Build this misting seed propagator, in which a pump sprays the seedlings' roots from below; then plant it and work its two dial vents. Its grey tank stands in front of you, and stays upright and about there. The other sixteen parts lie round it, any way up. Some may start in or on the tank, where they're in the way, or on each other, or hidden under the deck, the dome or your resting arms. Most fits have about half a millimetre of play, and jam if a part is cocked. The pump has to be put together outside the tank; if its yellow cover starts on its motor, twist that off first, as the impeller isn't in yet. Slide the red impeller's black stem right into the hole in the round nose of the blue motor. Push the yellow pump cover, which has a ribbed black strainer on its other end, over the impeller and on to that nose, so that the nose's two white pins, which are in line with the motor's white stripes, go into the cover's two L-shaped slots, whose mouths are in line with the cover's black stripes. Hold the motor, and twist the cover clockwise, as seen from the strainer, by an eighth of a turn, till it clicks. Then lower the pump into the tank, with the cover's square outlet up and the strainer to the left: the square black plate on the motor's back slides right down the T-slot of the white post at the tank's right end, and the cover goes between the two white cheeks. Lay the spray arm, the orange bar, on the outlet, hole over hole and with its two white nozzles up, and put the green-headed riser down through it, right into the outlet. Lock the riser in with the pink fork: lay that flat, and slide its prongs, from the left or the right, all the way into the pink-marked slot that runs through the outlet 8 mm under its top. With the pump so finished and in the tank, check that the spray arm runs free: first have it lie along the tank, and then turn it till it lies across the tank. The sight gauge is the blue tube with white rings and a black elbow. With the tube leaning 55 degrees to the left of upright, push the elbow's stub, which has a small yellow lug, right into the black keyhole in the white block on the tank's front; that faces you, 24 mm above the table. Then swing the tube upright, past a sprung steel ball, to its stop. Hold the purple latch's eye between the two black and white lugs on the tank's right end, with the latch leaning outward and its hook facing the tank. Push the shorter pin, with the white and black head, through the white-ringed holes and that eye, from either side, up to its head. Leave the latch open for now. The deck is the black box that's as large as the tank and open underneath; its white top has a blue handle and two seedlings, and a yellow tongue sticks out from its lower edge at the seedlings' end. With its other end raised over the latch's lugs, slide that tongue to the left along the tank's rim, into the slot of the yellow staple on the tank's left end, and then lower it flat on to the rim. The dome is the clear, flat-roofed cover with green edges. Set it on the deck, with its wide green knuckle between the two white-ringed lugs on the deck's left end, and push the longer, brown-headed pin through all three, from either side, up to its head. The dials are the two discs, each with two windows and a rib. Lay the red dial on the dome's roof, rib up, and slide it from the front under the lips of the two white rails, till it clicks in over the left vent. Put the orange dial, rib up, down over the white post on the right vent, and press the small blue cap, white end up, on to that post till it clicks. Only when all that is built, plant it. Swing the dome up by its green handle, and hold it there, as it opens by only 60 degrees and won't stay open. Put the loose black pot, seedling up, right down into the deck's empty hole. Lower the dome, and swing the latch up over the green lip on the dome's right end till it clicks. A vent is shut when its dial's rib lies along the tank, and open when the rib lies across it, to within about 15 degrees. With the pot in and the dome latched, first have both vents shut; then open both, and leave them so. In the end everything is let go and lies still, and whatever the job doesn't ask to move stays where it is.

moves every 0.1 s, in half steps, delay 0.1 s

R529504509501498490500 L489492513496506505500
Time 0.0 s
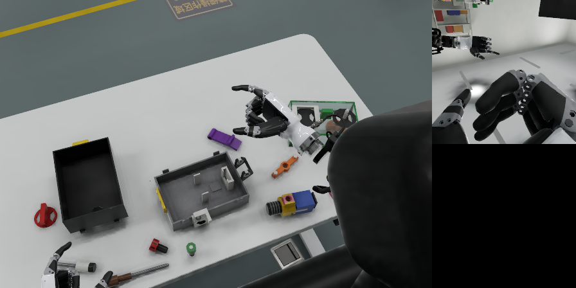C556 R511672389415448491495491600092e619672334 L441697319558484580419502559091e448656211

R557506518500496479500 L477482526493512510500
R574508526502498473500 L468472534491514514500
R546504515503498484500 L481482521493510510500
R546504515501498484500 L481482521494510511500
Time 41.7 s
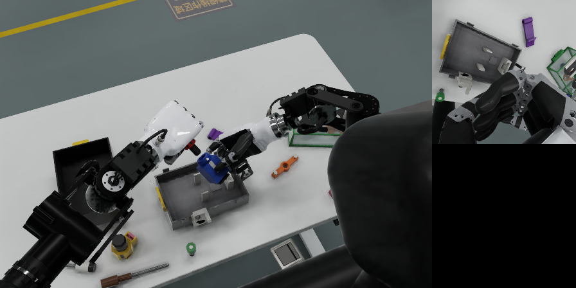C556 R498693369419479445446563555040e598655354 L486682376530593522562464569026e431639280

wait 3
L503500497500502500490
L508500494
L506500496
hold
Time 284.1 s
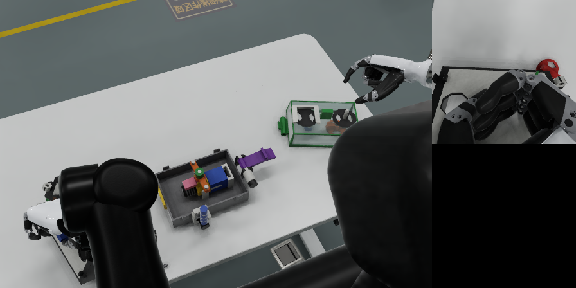C556 R576679409407528477476500597053e641625334 L419714340484599505434485574040e472616313

L530506518499506497490
L524508516
L523510514501504498490
L517512507
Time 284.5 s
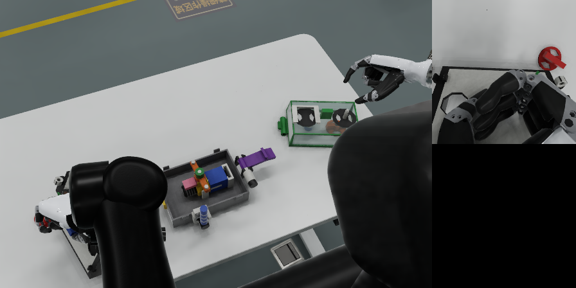C556 R576679409407528477476500597053e641625334 L423714343484598506436485575040e474616313

L517512506499504497490
L519510506
L523510507497506497490
L525508508499506497490
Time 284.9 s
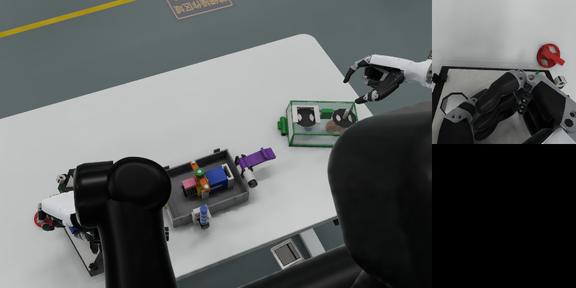C556 R576679409407528477476500597053e641625334 L423714344483598506436484575040e475616314

L525508508499506497490
L521508507499504496490
L516510503497504495490
L515510500
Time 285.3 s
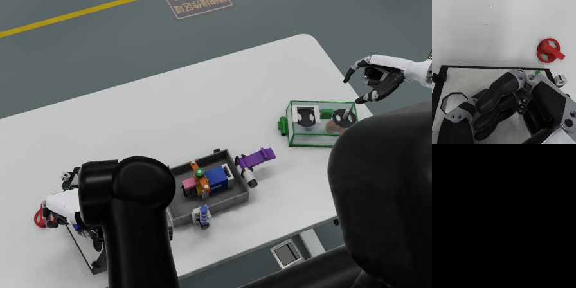C556 R576679409407528477476500597053e641625334 L425714345483598506437484576040e476616314

L513510500
L513508500
L500500500500500500490
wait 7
L502500501500500500508
hold
hold
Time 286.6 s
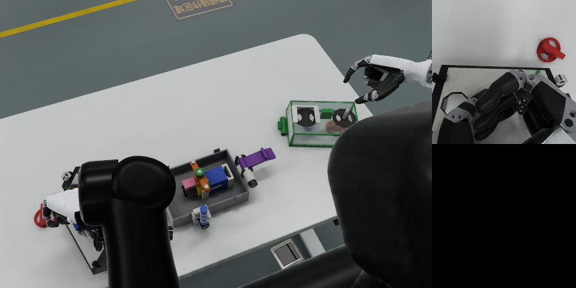C556 R576679409407528477476500597053e641625334 L425714345483598506437484576040e476616314

hold
hold
hold
L500500500500500500514
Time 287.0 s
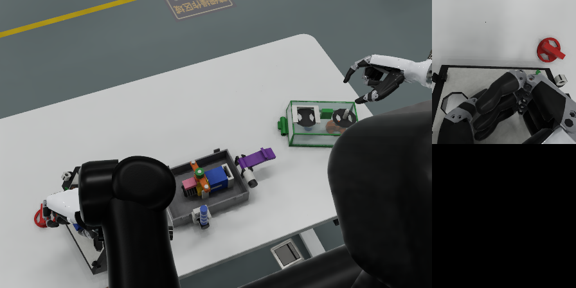C556 R576679409407528477476500597053e641625334 L425714345483598506437484576040e476616314

hold
L500500500500500500494
L500500500500500500492
hold
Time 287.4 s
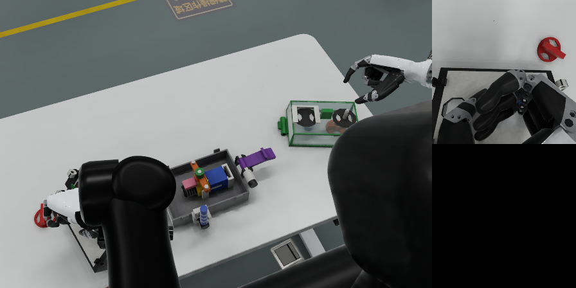C556 R576679409407528477476500597053e641625334 L425714345483598506438484576042e476616314

hold
hold
hold
hold
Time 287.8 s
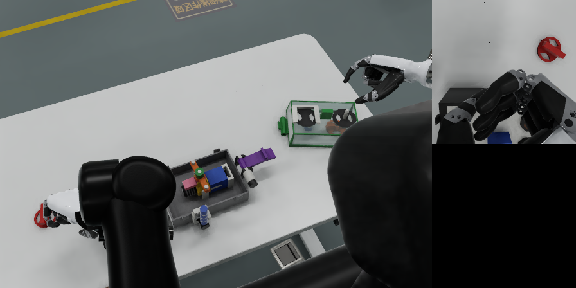C556 R576679409407528477476500597053e641625334 L425714346483598506438484577041e476616314

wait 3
L506498506498516499500
L513498511498532499500
L514498509497538501490
L514500509496536501490
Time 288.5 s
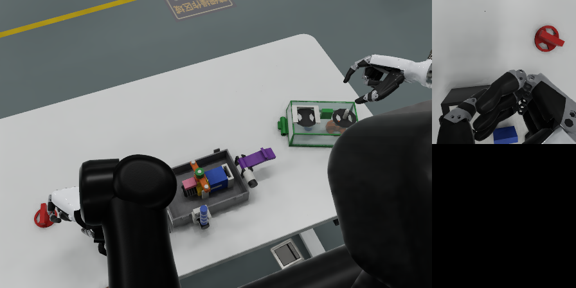C556 R576679409407528477476500597053e641625334 L429714349484598508455486588035e473615313

L501498503496532499500
L503498503495532496500
L505498504497532497500
L506498506498534499500
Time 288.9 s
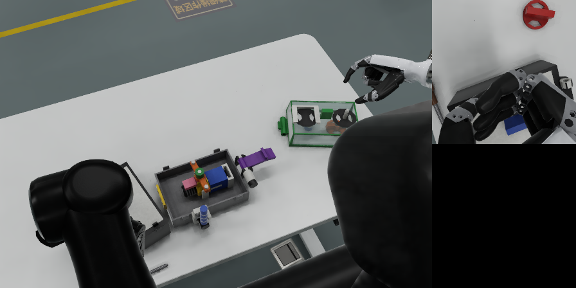C556 R576679409407528477476500597053e641625334 L432714351488599509480489597031e462613309

L505500504500532500500
L507500504500534500500
L506500506502532501500
L506500508501534503500
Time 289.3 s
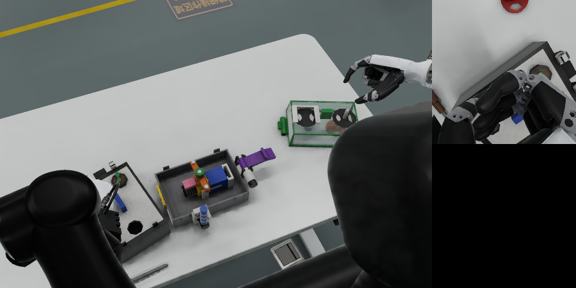C556 R576679409407528477476500597053e641625334 L435714353490599512507489599031e454613305

L508500509499534502500
L506500508498534499500
L507498511498534499500e460502468
L505498510499534502500
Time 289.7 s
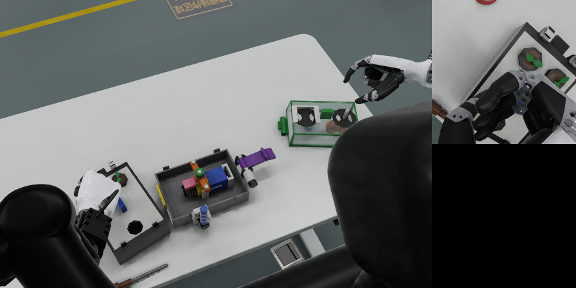C556 R576679409407528477476500597053e641625334 L439714356493599513534490594031e447613300

L501498509499534502500
L507500511497536501500e462512467
L505498512497534501500
L498500508499532502500
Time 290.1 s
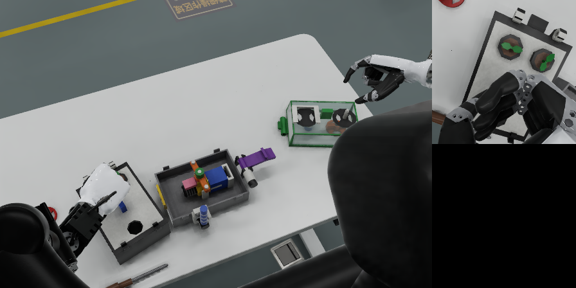C556 R576679409407528477476500597053e641625334 L442713358495599513558492581031e441615295

L505500510500532500500e465526466
L497504503497524501500
L492506499497518501500
L499502502500512500500e480520477
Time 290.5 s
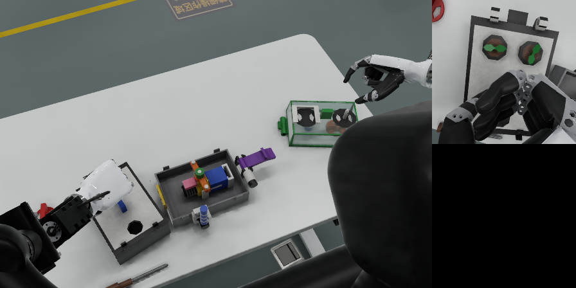C556 R576679409407528477476500597053e641625334 L445713361498599513574492567031e436619290

L494504498499510502500
L497506497497514501500
L504502506497520501500
L499504502497516501500
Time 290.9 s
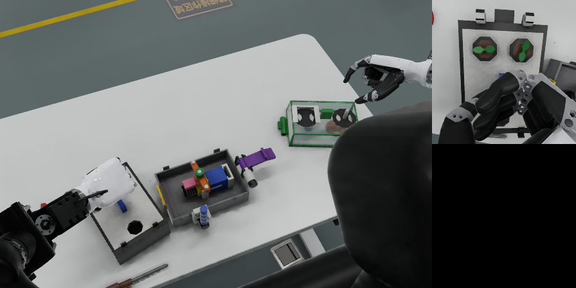C556 R576679409407528477476500597053e641625334 L446712362499599513581493558030e434623288

L495506496499508502500
L494506494e493512489
L497504497
L495504496
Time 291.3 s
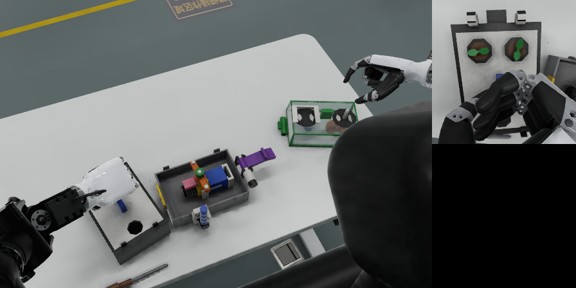C556 R576679409407528477476500597053e641625334 L446713362499599513583494555030e433626286

L497502497
hold
hold
hold
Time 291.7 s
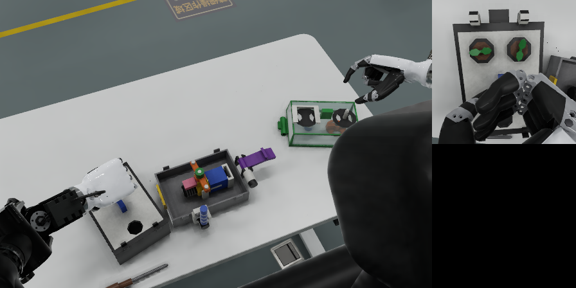C556 R576679409407528477476500597053e641625334 L445713362499599513583494555030e433627286

hold
L500512500
L500522500
L503526499
L505524497
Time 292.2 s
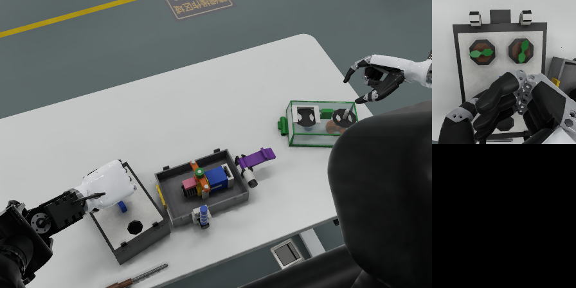C556 R576679409407528477476500597053e641625334 L445716362499599513583494555030e433629285

L503520497e494530486
L503512499e493526483
L492518491
L496514494
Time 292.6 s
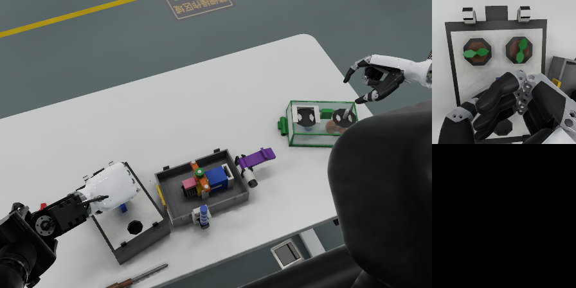C556 R576679409407528477476500597053e641625334 L445719362499599513583494555030e432633284

L503512499
L504512501e499522491
L504510501500500500471e497522489
L501514492496498499471
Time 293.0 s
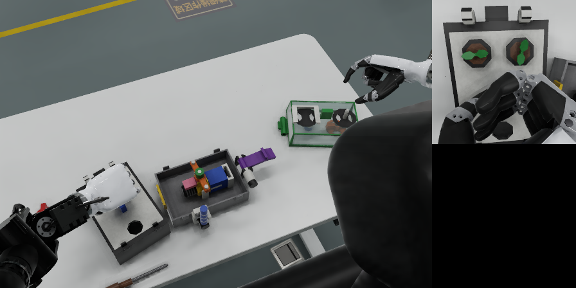C556 R576679409407528477476500597053e641625334 L445720362499599514583493555011e432636283

L500508494498498499493
L500508494498500499492
L500508494497500501492
L500508494
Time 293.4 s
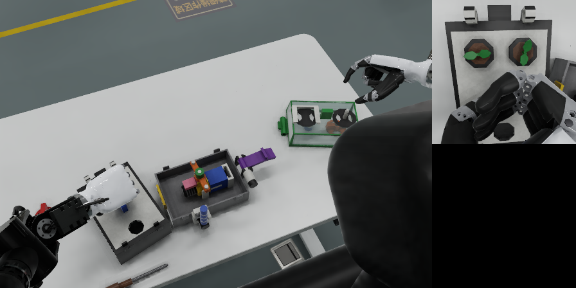C556 R576679409407528477476500597053e641625334 L445720362499599514583493556012e432637282

L500508494
L500508494
L500508494
L500508494
L500506494
L500506494
L490466493498498499492
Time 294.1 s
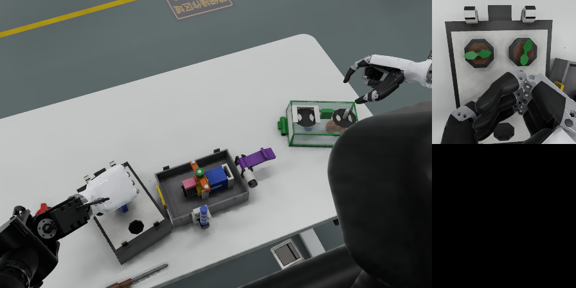C556 R576679409407528477476500597053e641625334 L445720362499599514583493556012e431635281

L480424489498494499492
L453416495503482497492
L435432498508476496492
L436458490503476497492e482488452
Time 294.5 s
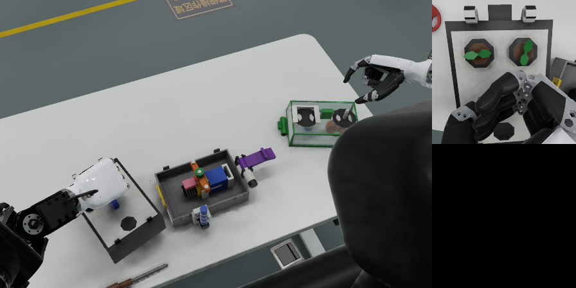C556 R576679409407528477476500597053e641625334 L439710359500599511577493564012e428628275

L439462493504470495492e484494453
L437474486502464494492
L451488488501462496492
L472488503503464497492
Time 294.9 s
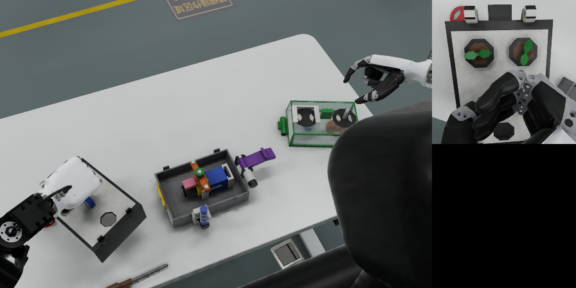C556 R576679409407528477476500597053e641625334 L427705357500599512559490580012e425626268

L488498505501466496492
L490500505501464498492
L491502501501464498492
L490500499500464500492
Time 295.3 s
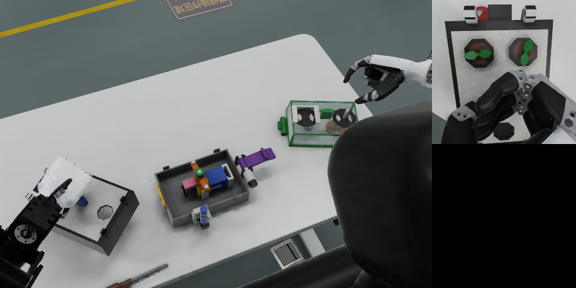C556 R576679409407528477476500597053e641625334 L424706357498599511536491593012e425626267

L490502497499464502492
L495504496499466502492
L522518505499466502492
L541528511499468504492e512546533
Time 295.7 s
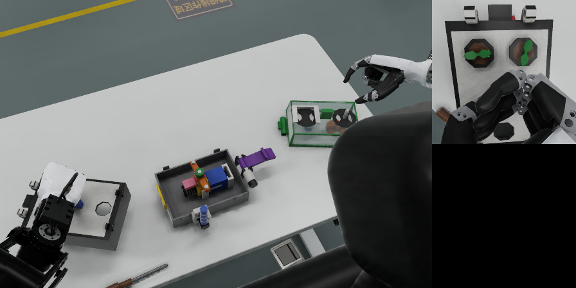C556 R576679409407528477476500597053e641625334 L422708355492599508509493599012e425628268

L544520514500484500492e511540525
L537522508498490499492
L529518507499488502492
L537512516502492501492
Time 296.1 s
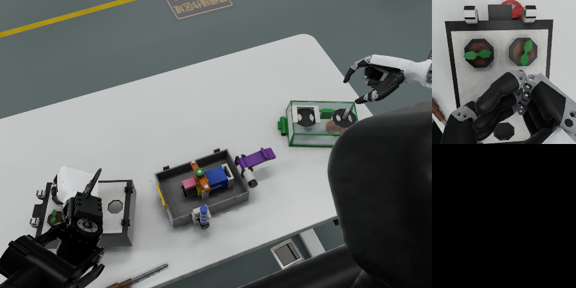C556 R576679409407528477476500597053e641625334 L428713356490599505497494600012e427634273

L532512512502494501492
L522508511502494501492
L516506509500494500492e510530503
L514502509e507532498
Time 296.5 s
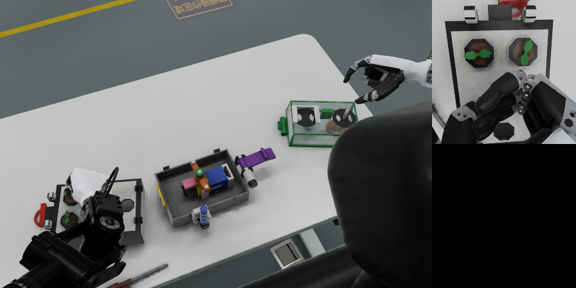C556 R576679409407528477476500597053e641625334 L433715358489599505493494600012e429638276

L512510502500496500492
L510510501500494500492
L511502510
L512510502500496500492
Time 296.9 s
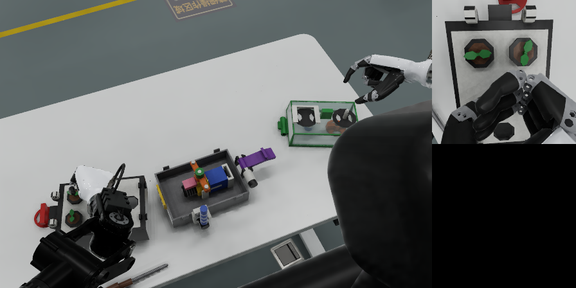C556 R576679409407528477476500597053e641625334 L435716359488599505490494599012e431645275

L508506501e507532490
L506506500
L502502501
L498494506
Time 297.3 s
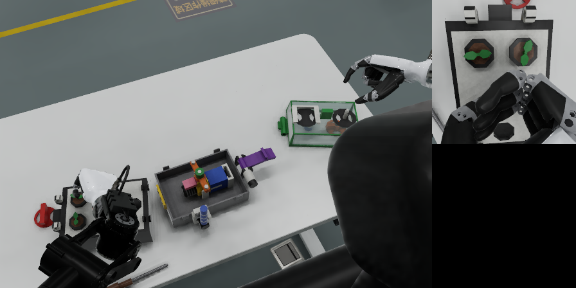C556 R576679409407528477476500597053e641625334 L436718358488599503489495599012e432649274

L500494506
L500494506
L499494504
L499494504
L499500504
L499506502
L500510500
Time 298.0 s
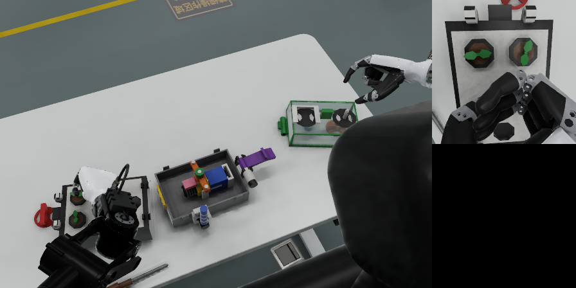C556 R576679409407528477476500597053e641625334 L435717359488599505489494599012e432650274

L503512497e508526488
L503514497e509532484
L506524489
L505522491
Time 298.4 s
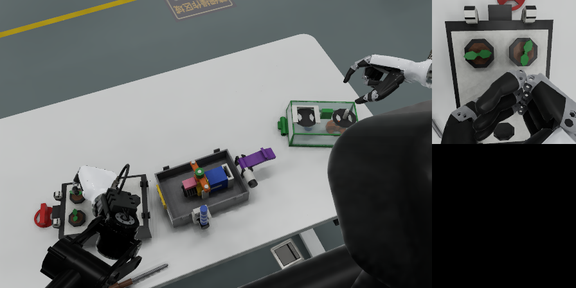C556 R576679409407528477476500597053e641625334 L436719359488599505489494599012e433653273

L501512498
L501512498e510524489
L503510497e508524488
L507514492
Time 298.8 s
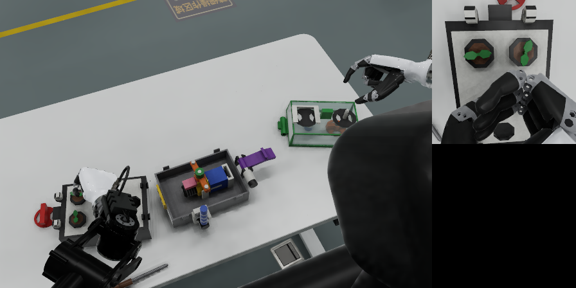C556 R576679409407528477476500597053e641625334 L435720360487599506489493599012e434655272

L504510493
L503506497
L503504497
L503504497
L503504497
L503504497
L501504496
L500500500
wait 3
L500498500500500500528
L498498499500500500528
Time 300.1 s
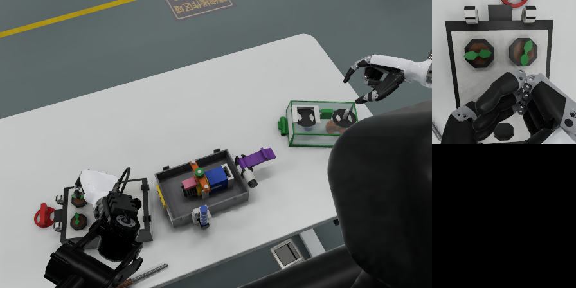C556 R576679409407528477476500597053e641625334 L436720359488599505489494599014e435657271

L498496499502500501519
L496496501501500503505e502508494
L496456501
L501422498
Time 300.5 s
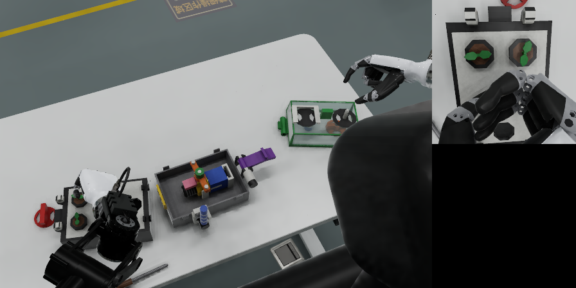C556 R576679409407528477476500597053e641625334 L436718358489599503489495599031e434656271

L494434504
L492472506e498502493
L496496501e504510495
hold
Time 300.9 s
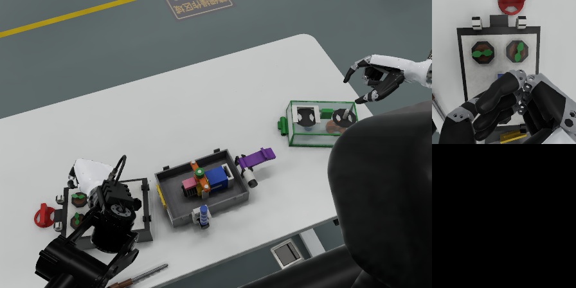C556 R576679409407528477476500597053e641625334 L435710359488599505489494599031e433654270

hold
hold
L499496502
L499496502
hold
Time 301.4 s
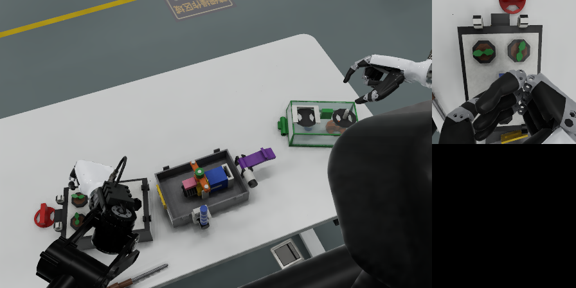C556 R576679409407528477476500597054e641625334 L436710359488599505489494599031e433654269

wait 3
L500502500500504485500
L500506500501508471500
L487506496502508467500
L487508494500508468500
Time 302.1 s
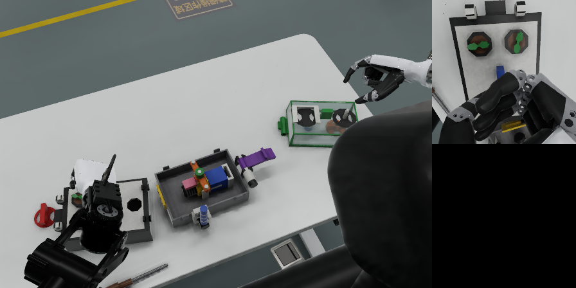C556 R576679409407528477476500597054e641625334 L437711360506600507494494600031e431652267

L487508494500508468500
L489506496500508466500
L487508494500508466500
L487508496500508468500
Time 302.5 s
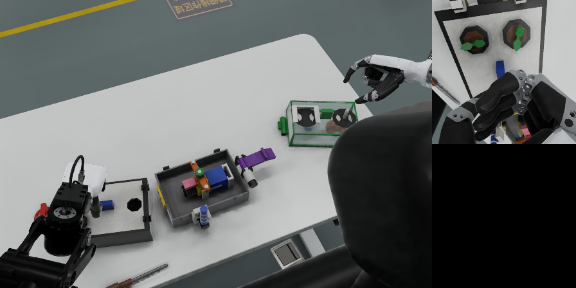C556 R576679409407528477476500597054e641625334 L437712359531595505500494600031e429650263

L489508496500506468500
L492506499502506467500
L496502501502504480500
L496500501
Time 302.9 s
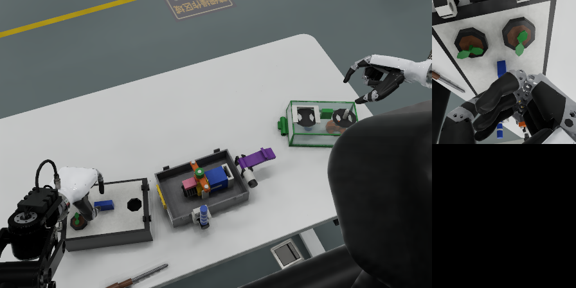C556 R576679409407528477476500597054e641625334 L436714358549587504504494600031e429650263

L499496502
L499498502
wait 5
L500512500
L500522500
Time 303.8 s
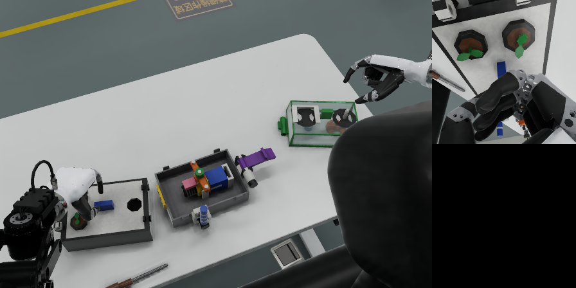C556 R576679409407528477476500597054e641625334 L436714359550587505503493600031e429650264

L501528498
L501524496
L503520497
L501514496
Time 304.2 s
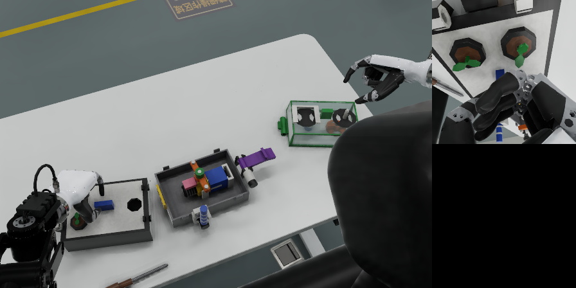C556 R576679409407528477476500597054e641625334 L436718359550587505503493600031e430652265

L501512496
L499514497
L501516496
L501514496
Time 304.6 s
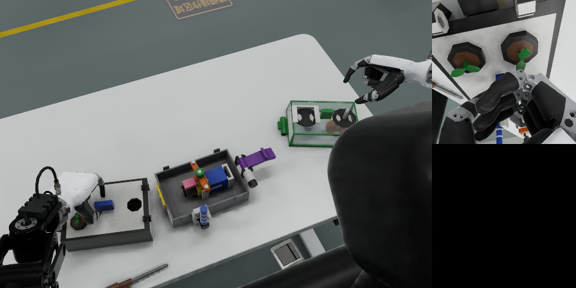C556 R576679409407528477476500597054e641625334 L436719359550587505503493600031e431652265

L503512497499500502467
L503508499499500502467
L503506497498500499490
L503506497498502499492
